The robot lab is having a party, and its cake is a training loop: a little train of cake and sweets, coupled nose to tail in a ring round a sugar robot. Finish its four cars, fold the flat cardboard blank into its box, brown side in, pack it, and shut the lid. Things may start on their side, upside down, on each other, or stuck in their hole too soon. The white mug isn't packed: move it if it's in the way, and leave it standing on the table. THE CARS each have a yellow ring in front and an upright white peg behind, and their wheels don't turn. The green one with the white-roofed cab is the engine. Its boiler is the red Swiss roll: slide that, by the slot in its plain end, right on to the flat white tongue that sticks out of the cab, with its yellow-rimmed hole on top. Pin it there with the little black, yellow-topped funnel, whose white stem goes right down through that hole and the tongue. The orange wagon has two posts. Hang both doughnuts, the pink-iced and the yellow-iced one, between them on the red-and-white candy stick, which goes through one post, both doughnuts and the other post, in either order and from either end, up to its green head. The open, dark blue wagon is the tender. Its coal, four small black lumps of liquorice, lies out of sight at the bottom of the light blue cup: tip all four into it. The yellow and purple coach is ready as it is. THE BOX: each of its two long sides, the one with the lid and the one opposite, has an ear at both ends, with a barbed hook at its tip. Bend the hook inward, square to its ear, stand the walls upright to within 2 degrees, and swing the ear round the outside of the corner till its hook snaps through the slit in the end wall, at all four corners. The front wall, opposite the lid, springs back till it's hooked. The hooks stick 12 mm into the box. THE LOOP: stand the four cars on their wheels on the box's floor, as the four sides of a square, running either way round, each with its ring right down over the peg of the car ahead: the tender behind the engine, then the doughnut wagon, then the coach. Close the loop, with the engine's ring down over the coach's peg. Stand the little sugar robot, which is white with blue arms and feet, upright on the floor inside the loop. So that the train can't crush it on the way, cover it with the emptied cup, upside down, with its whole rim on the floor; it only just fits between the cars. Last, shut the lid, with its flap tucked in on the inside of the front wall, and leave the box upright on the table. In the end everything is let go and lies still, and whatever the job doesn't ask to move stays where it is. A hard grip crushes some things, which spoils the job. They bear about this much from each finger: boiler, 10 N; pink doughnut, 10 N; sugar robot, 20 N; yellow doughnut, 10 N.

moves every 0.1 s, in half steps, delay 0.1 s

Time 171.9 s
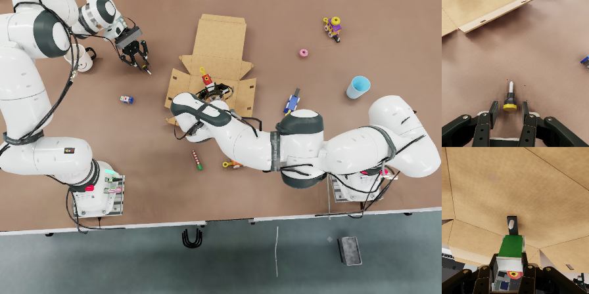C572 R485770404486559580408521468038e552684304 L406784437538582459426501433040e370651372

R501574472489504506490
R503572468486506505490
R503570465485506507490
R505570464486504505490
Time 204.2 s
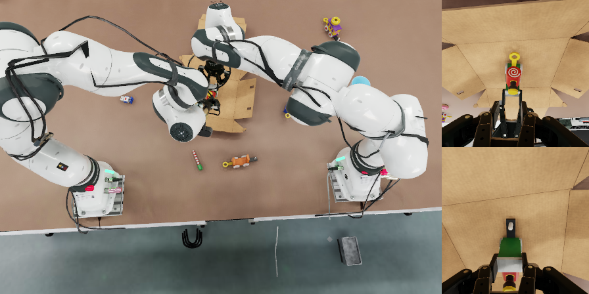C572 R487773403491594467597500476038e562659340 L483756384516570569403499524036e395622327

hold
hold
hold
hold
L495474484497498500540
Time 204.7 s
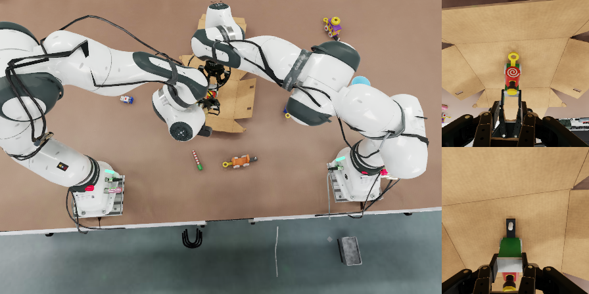C572 R487773403491594467597500476038e562659340 L482756384516571569403499523036e394622327

L488450469494496499540
L485426458496496498540
L471422444493490498538
L457430432489484499524
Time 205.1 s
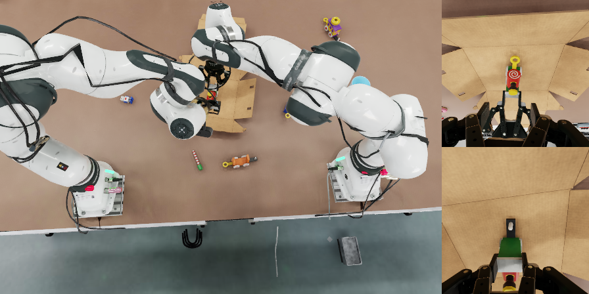C572 R487773403491594467597500476038e562659340 L482754381514574565402500521065e393621324

L450446432487484500511
L446456430484482499500
L445462426482480499500
L452468431483482501500
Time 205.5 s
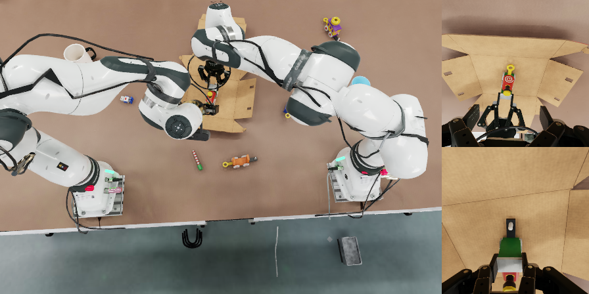C572 R487773403491594467597500476038e562659340 L476745369508582557401502511089e385616306

R500484497500496500490 L454466427483482501500
R499468496500492500490 L453464423482480499500
R498458494500490500490 L453468430483482501500
R495456491500482500490 L448466426481480502500
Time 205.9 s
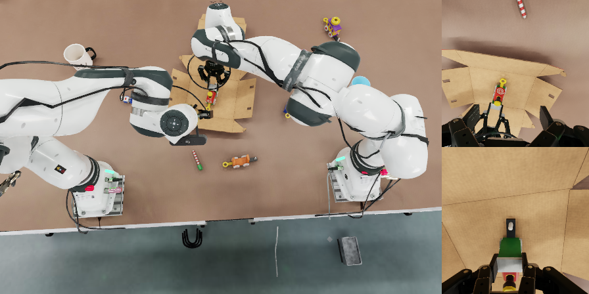C572 R487773403492594467597500476038e562659339 L471742359504588548400504501089e378615295

R494458489500474500490 L446468423480480503500
R495462491500474500490 L449470428480482503500
R493468491500468500490 L447470425478480504500
R493472491500464500490 L445470419475480504500
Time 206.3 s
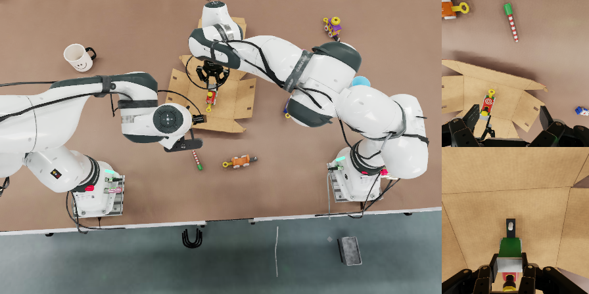C572 R487769400495594466599500485038e562658339 L464738348499593536401503488089e368616287

R493474491500466500490 L448472424478482504500
R487478487500458500490 L462480448485488504500
R486480485500452500490 L474488470494494505500
R484482482500444500490 L481496485
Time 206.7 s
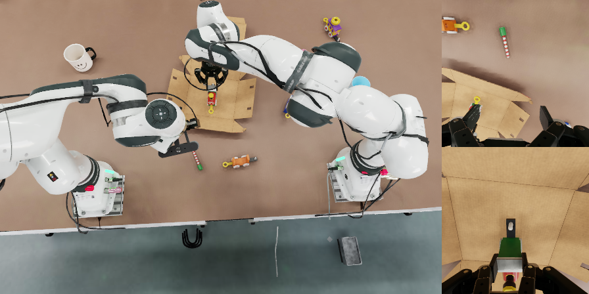C572 R487767398499594466600500498038e562658338 L460734339496596526402502479089e361617284

R481486485500442500490 L485502487
R481492489500440500490 L487502487
R481496492500440500490 L487502487
R482498493500440500490 L491500489
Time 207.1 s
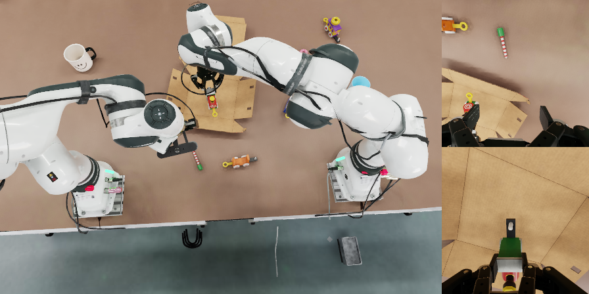C572 R485765392509594466596501528038e561660338 L458734338495596526402501478089e360618283

R482500493502440499490 L497498492
R482498493502440499490 L499498496
R481498492502440499490e492532522
R481498492500440500490e492532519
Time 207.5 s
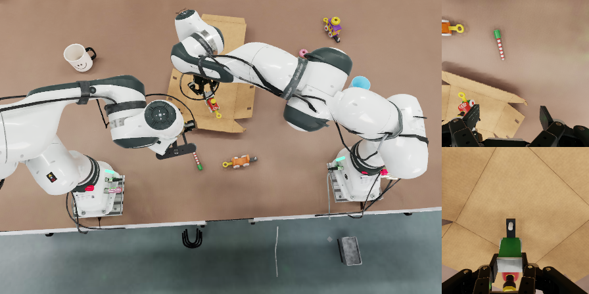C572 R484765389518594470584501554038e560663337 L457734337494597525402499479089e359618283

R478498492499442498490
R481498495497442500490
R482500499500444500490
R480504500500446500490
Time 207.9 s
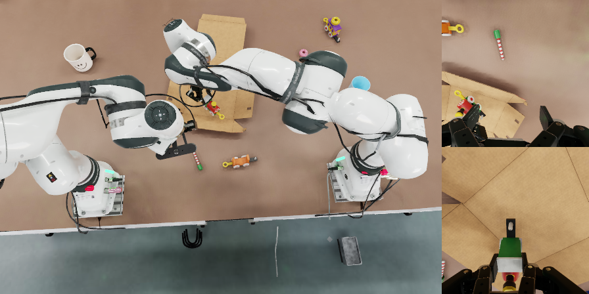C572 R482766384526593476566501575038e558665337 L457734337494597525402499479089e359618283

R482506499500448500490
R483506498502452499490
R483508498502454499490
R486510501502464499490
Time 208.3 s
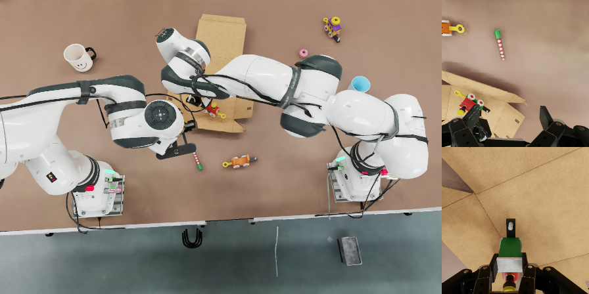C572 R480768382531593482546502589038e557668335 L457734337494597525402499479089e359618283

R486514505503472500490
R489514511501478502490
R488512517501482502490
R486512518502486503490
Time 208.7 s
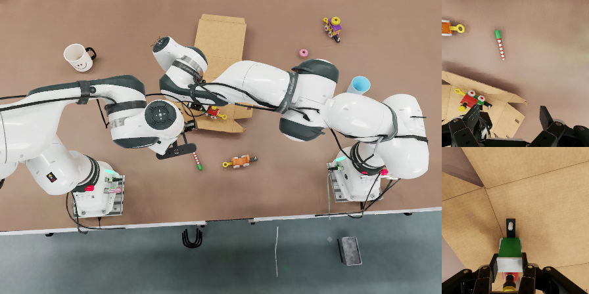C572 R480770380534593485536502593038e556669334 L457734337494597525402499479089e359618283

R485512519504490502490
R485514519504492502490
R483512518502494503490
R483510518502494503490
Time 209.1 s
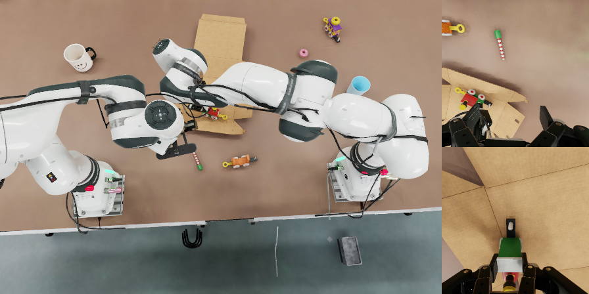C572 R480772380535593486533502594038e556671334 L457734337494597525402499478089e359618283

R485508519502494503490
R485506519504494505490
R485504519504494505490
R485504519504494505490
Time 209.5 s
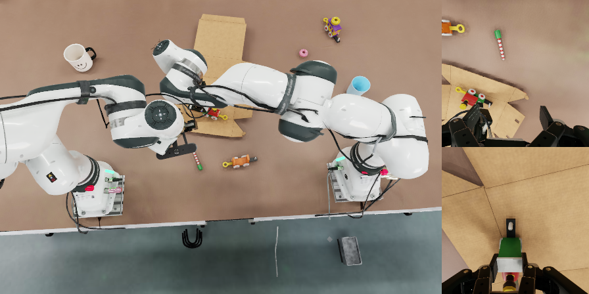C572 R480773380534593486533502594038e555671334 L457734337494597525402499478089e359618283

R487504515
R490504513
R493502511
R495504506
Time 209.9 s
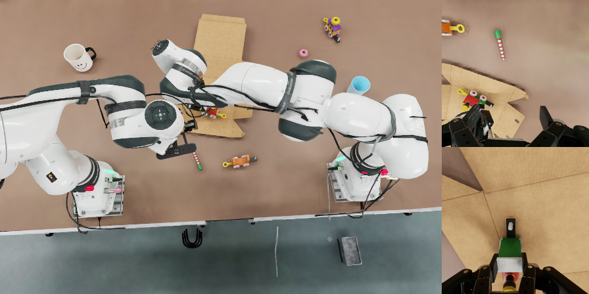C572 R479773381533593488531501595038e555671334 L457734337494597525402499478089e359618283

R498504504
hold
hold
hold
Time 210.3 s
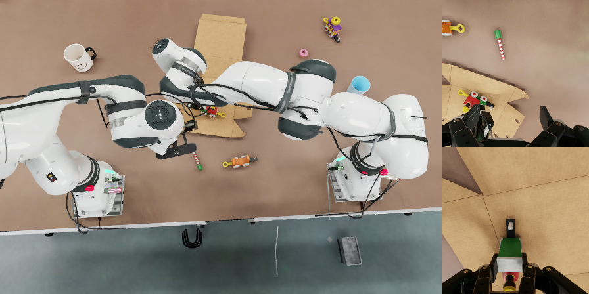C572 R478773382533594488530501595038e555672335 L457734337494597525402499478089e359618283

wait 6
R502502499499500498514
R502502499499500498514
R502502499499500498514
R502502499499500498510
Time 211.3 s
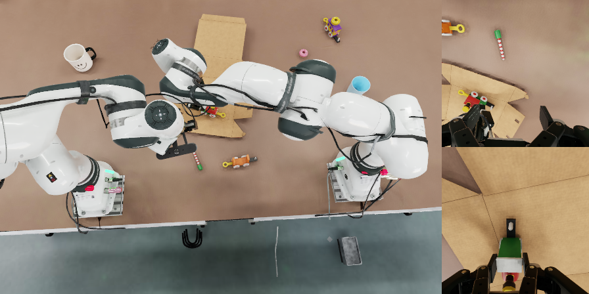C572 R478774382533594488530501595047e555672335 L457734337494597525402499478089e359618283

R499492498
R496484498
R496480498
R500482497
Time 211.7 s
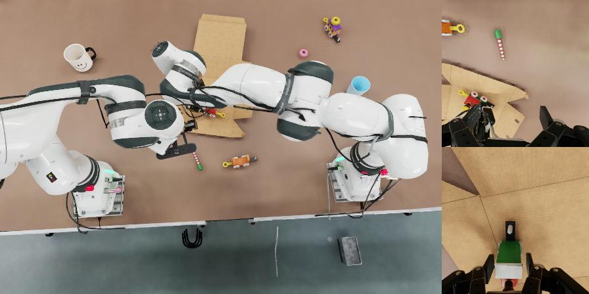C572 R478775382534594489530501595051e555674335 L457734337494597525402499478089e359618283

R506486495
R509490493
R507492492
R496468495
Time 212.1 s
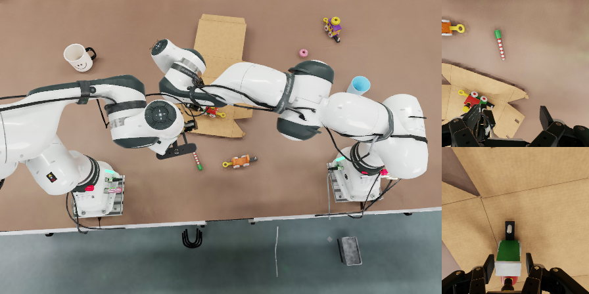C572 R478774383533594489530501595051e555674336 L457734337494597525402499478089e359618283

R486444501
R475424507
R469414512
R474440512
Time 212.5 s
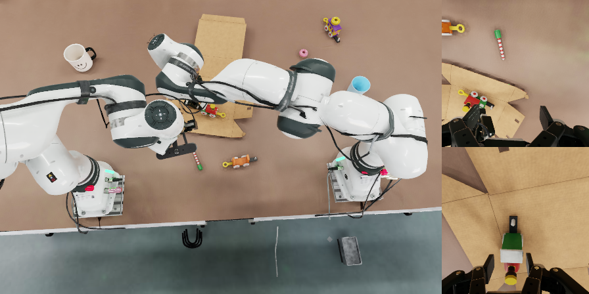C572 R476766382534593487529503596051e556673337 L457734337494597525402499478089e359618283

R482472509
R488502507504504499500
R491518502504504499500
R493522501504502499500
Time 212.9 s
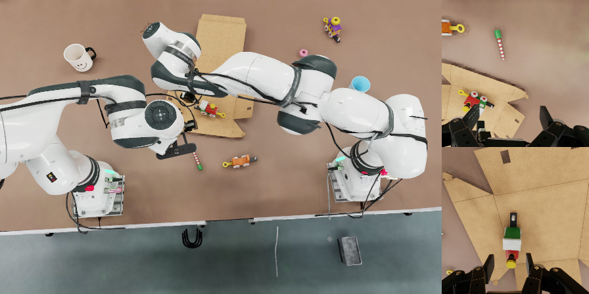C572 R474758383533593486529504596051e556673340 L457734337494597525402499478089e359618283

R493522501
R491516502
R491510505
R492504506
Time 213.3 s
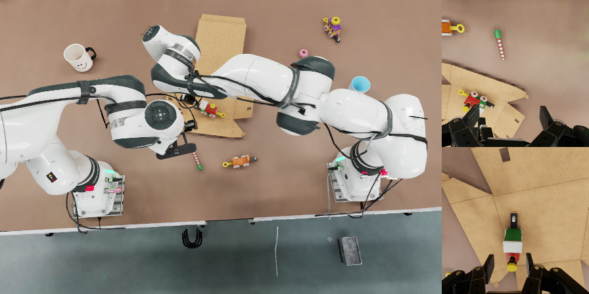C572 R474760383534593486530503595051e556675340 L457734337494597525402499478089e359618283

R495500506
R499498506
R501498504
hold
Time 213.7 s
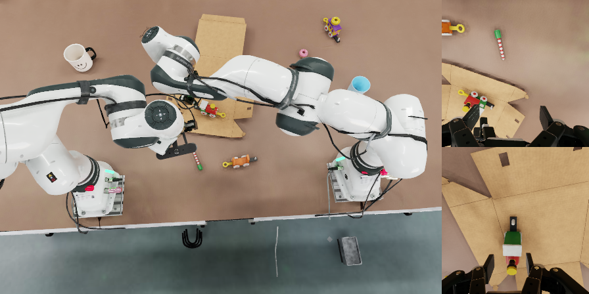C572 R473761383533594488530502595051e555676340 L457734337494597525402499478089e359618283

hold
hold
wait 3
R527484499499502496536
R556472500498502494536
